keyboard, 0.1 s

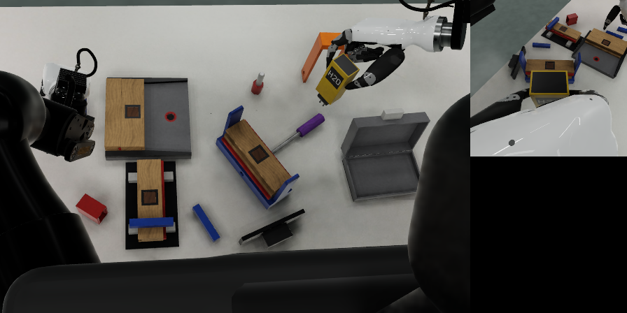R 274 657 447, -59 65 -48, -63 0 78, 39, tips -36 116 223, -30 171 204, -40 120 159, -60 125 150, -80 130 142. L -183 855 457, 13 99 3, -15 -1 99, 89, tips 34 87 226, 23 195 200, 41 123 159, 61 128 151, 82 134 144. Camera 879, 13 91 40, 99 -14 0

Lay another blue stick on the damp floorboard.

R> x39 L> f2 w1 z4
